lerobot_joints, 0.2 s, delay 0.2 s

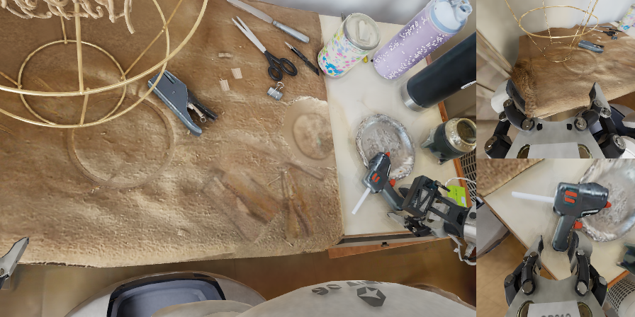R joints 50 -43 -128 -116 -22 6 -28, 275 -397 20, 43 34 -83, 80 -57 19, 49. L joints 155 -83 -120 -130 68 -36 4, 251 339 154, 92 -28 -27, -29 -96 1, 126. Camera 148 188 719, 30 -32 -90, -10 -95 30
{"right_j1.pos": 49.7, "right_j2.pos": -43.1, "right_j3.pos": -128.4, "right_j4.pos": -116.2, "right_j5.pos": -21.9, "right_j6.pos": 5.7, "right_j7.pos": -27.6, "right_grip.pos": 39, "left_j1.pos": 154.6, "left_j2.pos": -83.0, "left_j3.pos": -120.5, "left_j4.pos": -129.8, "left_j5.pos": 68.1, "left_j6.pos": -35.5, "left_j7.pos": 4.4, "left_grip.pos": 100}

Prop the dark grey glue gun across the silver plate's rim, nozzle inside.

{"right_j1.pos": 55.5, "right_j2.pos": -48.4, "right_j3.pos": -136.1, "right_j4.pos": -119.5, "right_j5.pos": -22.1, "right_j6.pos": 4.0, "right_j7.pos": -32.2, "right_grip.pos": 40, "left_j1.pos": 154.6, "left_j2.pos": -83.0, "left_j3.pos": -120.5, "left_j4.pos": -129.8, "left_j5.pos": 68.1, "left_j6.pos": -35.5, "left_j7.pos": 4.4, "left_grip.pos": 100}
